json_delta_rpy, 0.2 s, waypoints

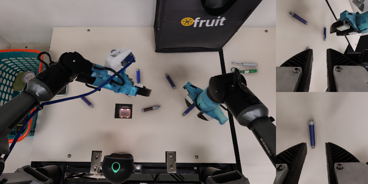R 236 -235 66, -2 -1 -100, -74 -67 2, 34. L 279 -45 154, -3 -78 -63, -55 -51 66, 24. Camera 109 -30 689, 29 1 -96, 1 -100 -1

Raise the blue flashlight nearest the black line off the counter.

{"right": {"position": {"x": -0.5, "y": 0.4, "z": -1.4}, "rotation": {"roll": 0.0, "pitch": 0.3, "yaw": -0.1}, "grip": 0.36}, "left": {"position": {"x": 4.3, "y": -13.3, "z": -0.6}, "rotation": {"roll": -1.5, "pitch": 0.4, "yaw": -0.1}, "grip": 0.25}}
